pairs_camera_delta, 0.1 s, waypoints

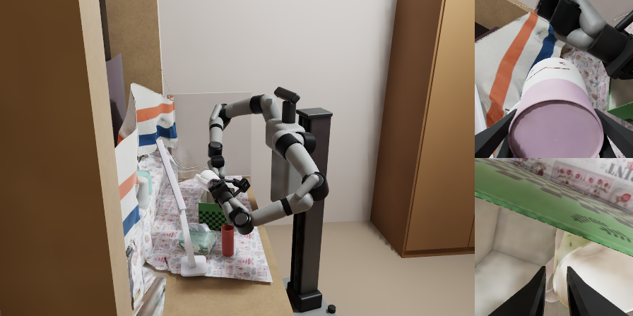R -86 202 1878, -2 92 39, 24 38 -89, 18. L -83 115 1653, -40 -41 82, 39 73 55, 65. Base. Camera 930, 0 -94 -34

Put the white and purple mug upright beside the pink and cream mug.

R: position x=+2 y=-12 z=-7 rotation rx=-0.1 ry=+0.5 rz=+0.7 grip=+1 | L: position x=+0 y=+1 z=+0 grip=-40 | base forward=+0 left=+0 turn_left=+0.1
